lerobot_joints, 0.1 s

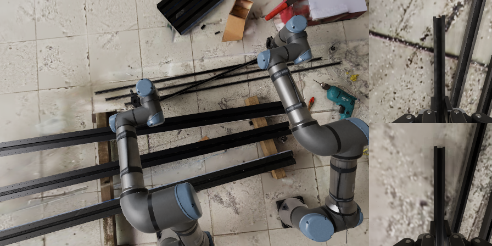R joints -87 -152 -40 -78 90 82, 863 -424 33, 0 0 -100, -98 -18 0, 14. L joints -86 -133 -75 -61 90 -96, 741 251 34, 0 -1 -100, 98 17 0, 14. Camera 487 147 1198, 9 -2 -100, -23 -97 0
{"right_j1.pos": -87.5, "right_j2.pos": -151.8, "right_j3.pos": -40.3, "right_j4.pos": -78.0, "right_j5.pos": 90.1, "right_j6.pos": 82.3, "right_grip.pos": 16, "left_j1.pos": -85.9, "left_j2.pos": -133.2, "left_j3.pos": -75.4, "left_j4.pos": -61.5, "left_j5.pos": 89.6, "left_j6.pos": -96.1, "left_grip.pos": 16}

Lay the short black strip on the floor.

{"right_j1.pos": -87.5, "right_j2.pos": -151.3, "right_j3.pos": -38.9, "right_j4.pos": -80.0, "right_j5.pos": 90.1, "right_j6.pos": 82.3, "right_grip.pos": 0, "left_j1.pos": -85.9, "left_j2.pos": -132.9, "left_j3.pos": -73.5, "left_j4.pos": -63.7, "left_j5.pos": 89.7, "left_j6.pos": -96.0, "left_grip.pos": 0}
